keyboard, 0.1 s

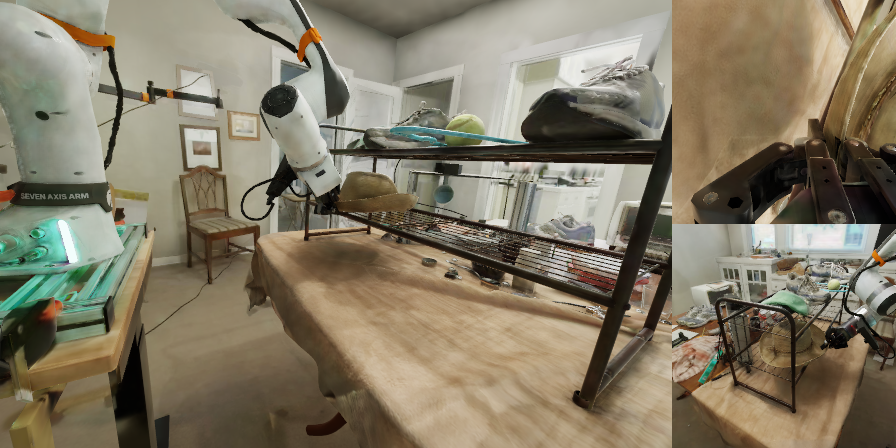R 5 117 739, 32 65 69, 26 -76 59, 9. Camera 275, 1 21 98, 100 -5 0

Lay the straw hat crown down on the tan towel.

> a6 r3 s8 q1 x9
